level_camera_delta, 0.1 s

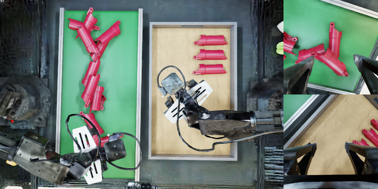R 100 750 34, -19 89 41, 76 -13 64, 60. L -146 703 -136, 20 98 5, 29 -1 -96, 64. Camera 885, -3 100 3, 100 3 0

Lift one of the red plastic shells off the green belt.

R500500500500500500499 L494489489499503503500
